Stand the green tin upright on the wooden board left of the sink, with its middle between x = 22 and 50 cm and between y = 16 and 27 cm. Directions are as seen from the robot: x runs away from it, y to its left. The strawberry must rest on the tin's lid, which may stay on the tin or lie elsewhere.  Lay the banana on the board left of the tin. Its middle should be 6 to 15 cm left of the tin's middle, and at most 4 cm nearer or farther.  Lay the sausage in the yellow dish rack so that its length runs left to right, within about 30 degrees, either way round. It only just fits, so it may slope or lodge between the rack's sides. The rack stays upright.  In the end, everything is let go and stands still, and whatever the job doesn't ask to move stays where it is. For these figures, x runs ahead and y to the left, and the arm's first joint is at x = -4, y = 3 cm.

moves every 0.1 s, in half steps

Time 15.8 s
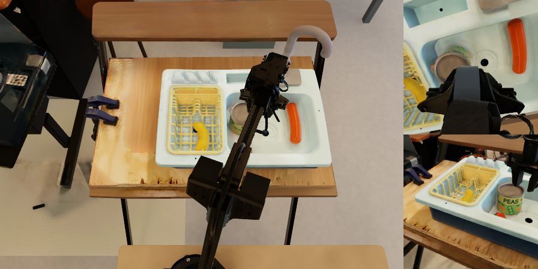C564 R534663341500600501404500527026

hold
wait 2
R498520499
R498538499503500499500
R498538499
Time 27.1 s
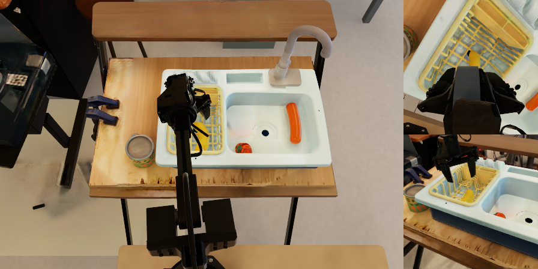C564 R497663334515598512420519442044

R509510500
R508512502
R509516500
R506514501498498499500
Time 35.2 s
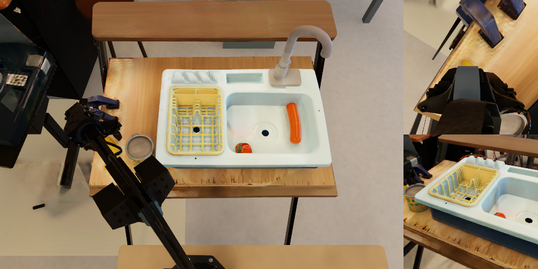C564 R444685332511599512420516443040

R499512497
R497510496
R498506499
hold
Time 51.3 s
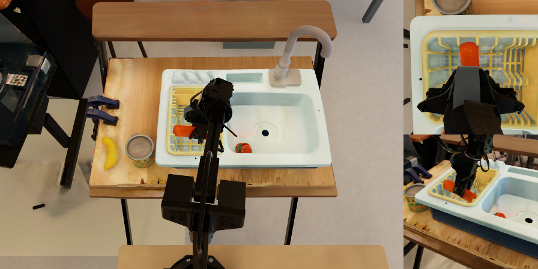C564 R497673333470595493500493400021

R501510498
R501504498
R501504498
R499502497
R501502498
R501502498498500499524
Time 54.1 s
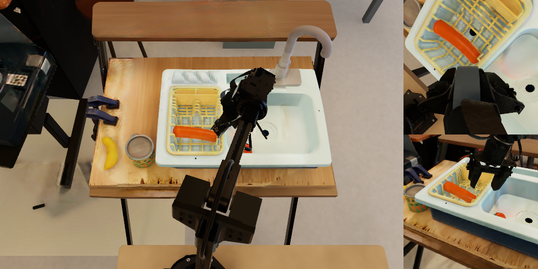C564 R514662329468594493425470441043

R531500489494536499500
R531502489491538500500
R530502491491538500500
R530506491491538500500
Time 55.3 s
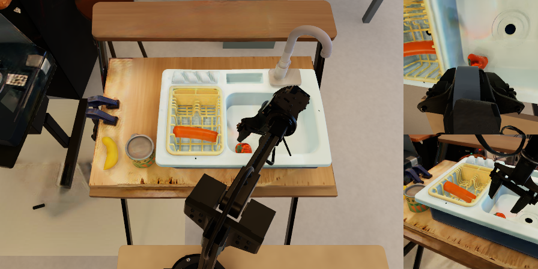C564 R528665324467594497406468511043

R499512502
R495512502
R494514503
R494514503501500503500
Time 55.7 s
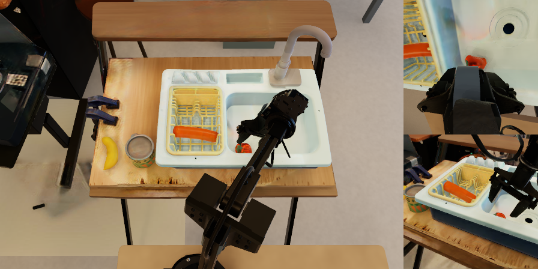C564 R528667323467595497406468513043

R496508503
R499504502
hold
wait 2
R496520503
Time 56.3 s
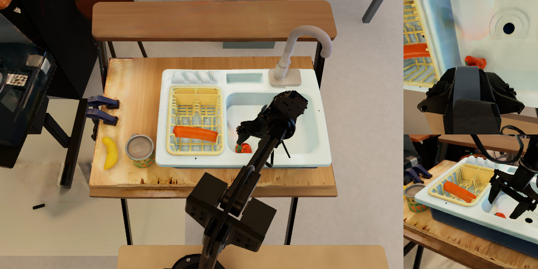C564 R528668324467594498406468514043

R490542502
R488548498
R488544498
R491530500
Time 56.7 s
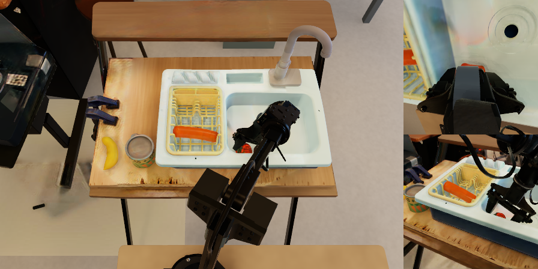C564 R526677323467594498406468515043

R494522499
R496514500
R495508502
R497502501
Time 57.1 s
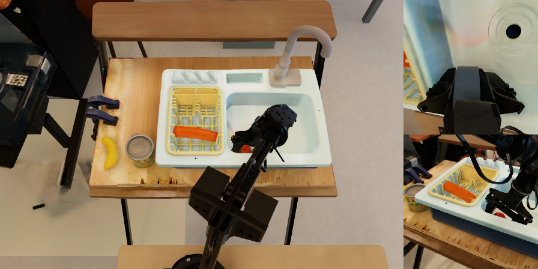C564 R526679323467594498406468515043

hold
R497500501501498498460
R499500502501498498460
R499500502501498498461
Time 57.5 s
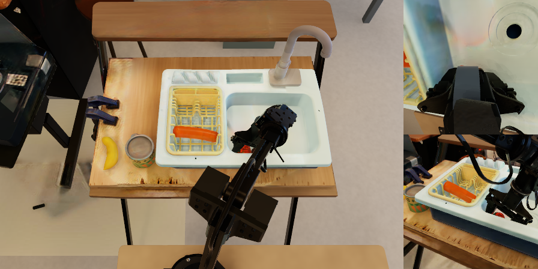C564 R526679323467594498406468515039

R499500502501500498461
R499500502503500499461
R501476507504498497490
R504452509502496496490
R503418508
R505394507501502498490
R507424504
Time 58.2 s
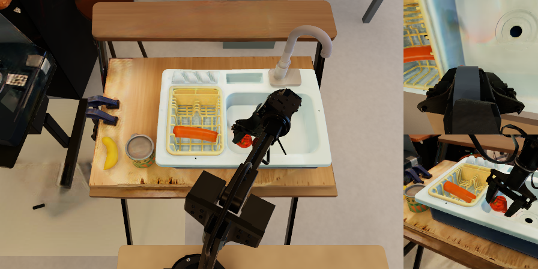C564 R525669325466594496407467513039

R504468500
R503490495
R503492495
R504492497
R505492496
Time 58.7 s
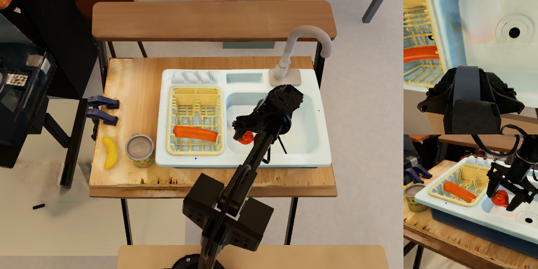C564 R526665325467595498406468513039

R502494496
R501494498
hold
hold
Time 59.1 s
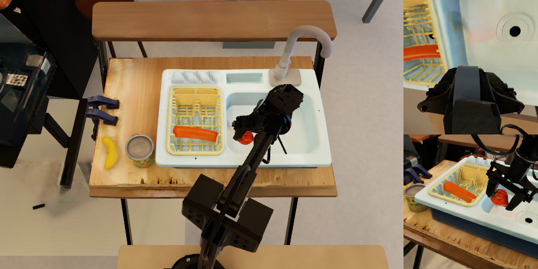C564 R525665325467595498406468513039

hold
R486500502500504500490
R471500503501510503490
R451490504502520501490
R435484500501526498490
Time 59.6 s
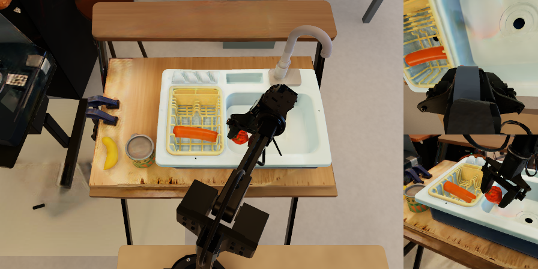C564 R522663324468595499408469523039

R427480502502526496490
R425480501502528496490
R427486502503526495490
R428488500503524495490
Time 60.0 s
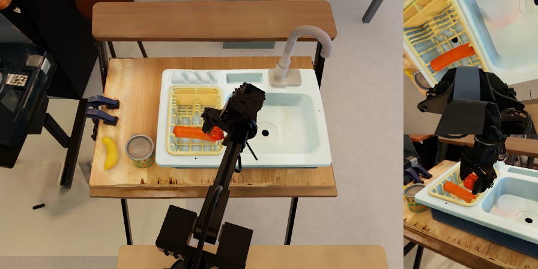C564 R507659325472596506417472548039

R426490500502526496490
R424492499502526496490
R424496499502524496490
R424498499504524497490
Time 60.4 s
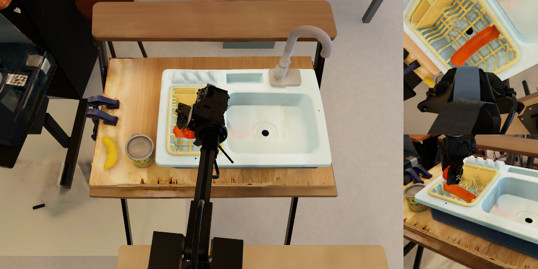C564 R493658325476597511430475567039

R422504498502524496490
R420508497502524496490
R422520498499524497490
R422530498497524496490
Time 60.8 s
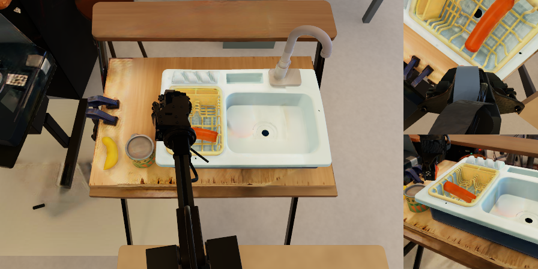C564 R479659325483597517448477582039

R429540497497524496490
R437542494499520497490
R456538493496510498490
R466534496496502498490
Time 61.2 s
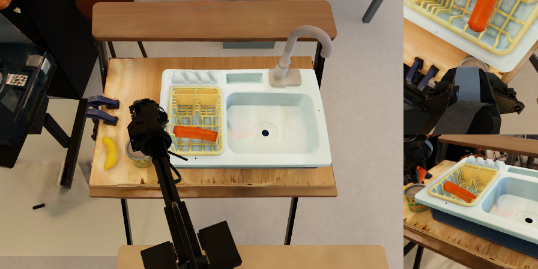C564 R470663325486597519460477588039

R473534499
R474536498496500498490
R479532496
R483528498
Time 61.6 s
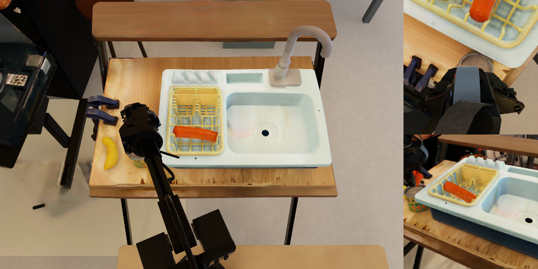C564 R465667325487597519461477589039

R489520499
R495520497
R496522498
R498526499498502499490
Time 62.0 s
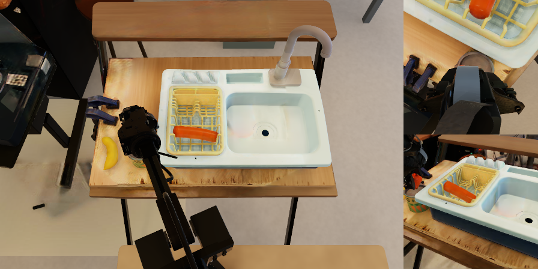C564 R465669325487597519461477589039

R496528498
R496524498
R497518496
R498512499
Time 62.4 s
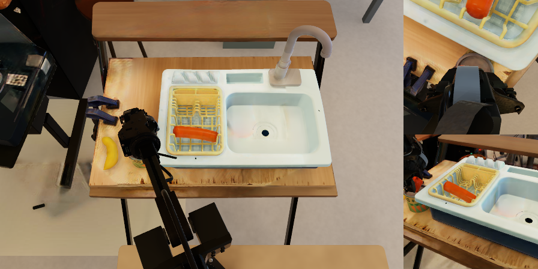C564 R465671325487597519462478590039

R498510499
R498510499
R498512499
R498508499
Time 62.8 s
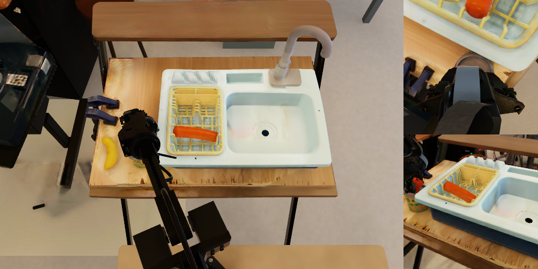C564 R464672325487597518461478590039

hold
hold
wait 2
R500502500499500502514
R500500500499500502512
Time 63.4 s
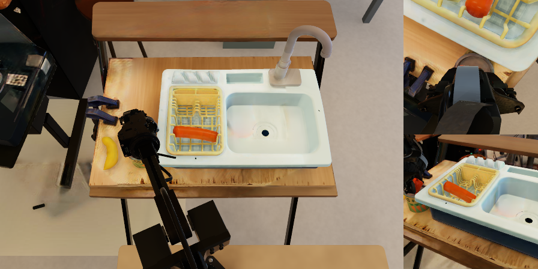C564 R464673325487597518461478590044

R502500501500500500510
hold
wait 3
R502486501
R501470503503500499500
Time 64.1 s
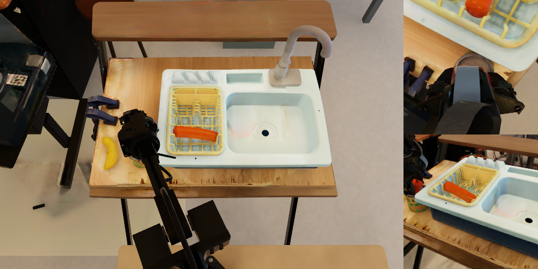C564 R464673325487597518461478590050

R506442501
R512422495503500499500
R503400504
R492386507506498501500
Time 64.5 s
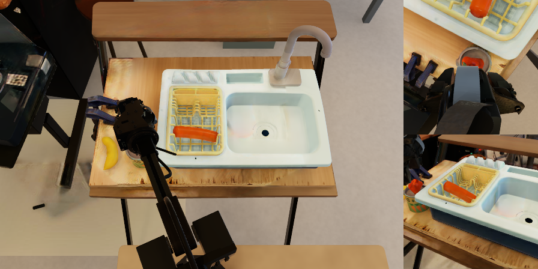C564 R465660324489598516460481590050

R492426507506498501500
R497468501
R499490497
R500492496
R500492496
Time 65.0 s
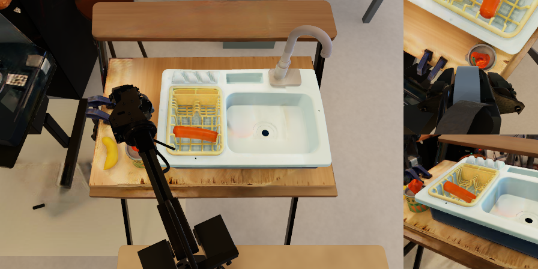C564 R464654325488598518460478589050

R500492496
R501492498
R501496498
hold
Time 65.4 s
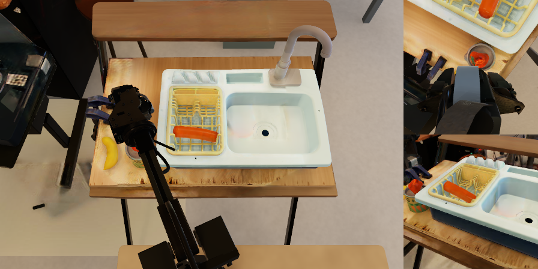C564 R464653325488598518460479589050

hold
hold
hold
hold
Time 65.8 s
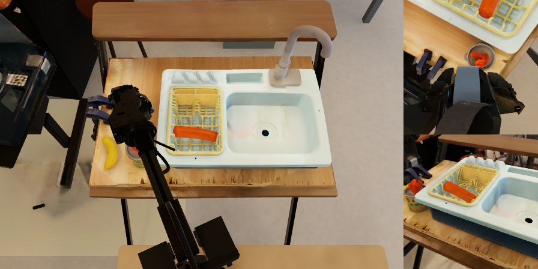C564 R464653325488598518460478589050

hold
hold
hold
hold
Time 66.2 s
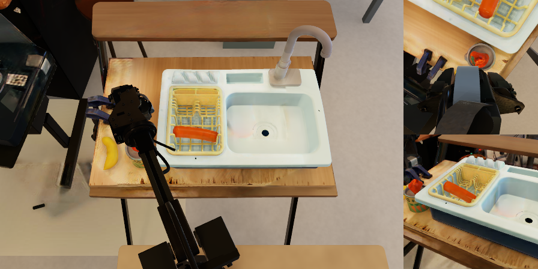C564 R464653325488598518460478589050

hold
hold
hold
hold
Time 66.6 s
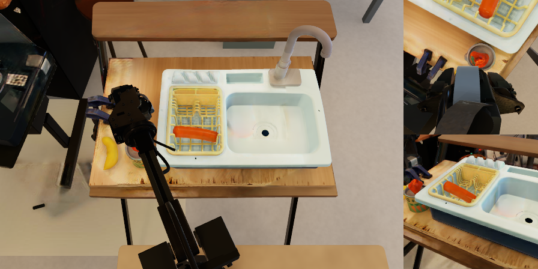C564 R464653325488598518460478589050

done
